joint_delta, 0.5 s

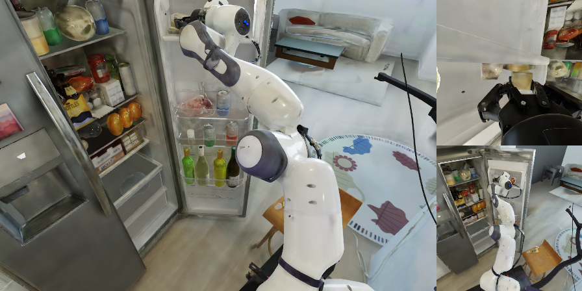R joints -41 48 42 -42 -1 160 -35, 865 -340 1522, 98 -8 -17, 7 99 -7, 46. Camera 33 238 1756, 55 -51 -66, -68 -74 0

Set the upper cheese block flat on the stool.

R484478506470506504503460
